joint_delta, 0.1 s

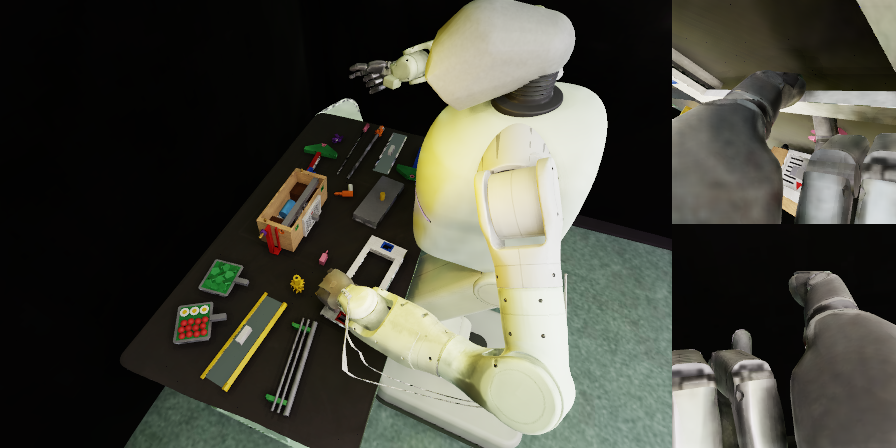R joints 114 -92 -37 105 16 -34 -3, 501 -461 269, 92 38 -5, -20 59 78, 48, tips -36 -68 203, -33 -124 202, -15 -76 100, 4 -80 92, 22 -87 79. L joints -24 -53 85 112 -127 7 8, 295 208 21, -3 -50 -87, 100 -8 2, 16, tips -31 92 191, -31 116 192, -12 79 98, 5 80 91, 24 86 80. Camera 148 690 863, 22 -61 -76, -94 -34 0

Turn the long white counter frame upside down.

R500500500500500500500499t500500500i500500500l500500500 L490493513514508506495489t500500500r500500500
